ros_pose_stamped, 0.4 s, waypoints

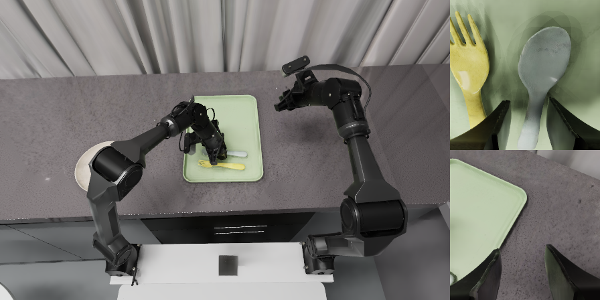R 376 -204 221, 65 29 -71, 48 -87 8, 36. L 310 -11 23, 0 -36 -93, 100 -2 1, 31. Camera -176 -26 798, 54 1 -84, 0 -100 -1
right_pose: {position: {x: 0.3763, y: -0.2040, z: 0.2214}, orientation: {x: -0.890, y: -0.246, z: -0.379, w: 0.059}}
right_gripper: {position: 0.0360}
left_pose: {position: {x: 0.3096, y: -0.0108, z: 0.0233}, orientation: {x: 0.703, y: 0.687, z: -0.129, w: 0.131}}
left_gripper: {position: 0.0305}

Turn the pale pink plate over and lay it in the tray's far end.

right_pose: {position: {x: 0.3762, y: -0.2038, z: 0.2214}, orientation: {x: -0.890, y: -0.246, z: -0.379, w: 0.059}}
right_gripper: {position: 0.0365}
left_pose: {position: {x: 0.3013, y: -0.0055, z: 0.0650}, orientation: {x: 0.702, y: 0.683, z: -0.140, w: 0.146}}
left_gripper: {position: 0.0363}
